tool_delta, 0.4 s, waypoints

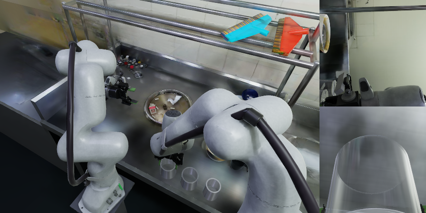R 45 951 556, -4 99 -14, 96 -1 -29, 82. L -135 759 889, 94 -6 -33, -6 -100 2, 87. Camera 984, 0 69 73, 100 0 0

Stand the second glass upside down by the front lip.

R500501499500500500505 L500500499500500499501
